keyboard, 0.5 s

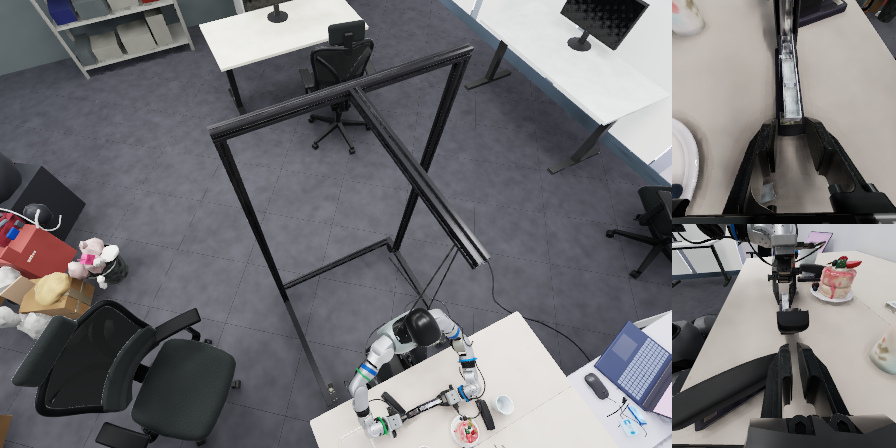R 302 1732 10, 88 37 30, 32 1 -95, 8. L 483 1788 77, -72 66 -24, -33 -2 94, 31. Camera 1800, 0 87 49, 100 0 0

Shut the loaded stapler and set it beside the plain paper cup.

R> d41 r40 w12 k1 j4 x1 L> f1 x13
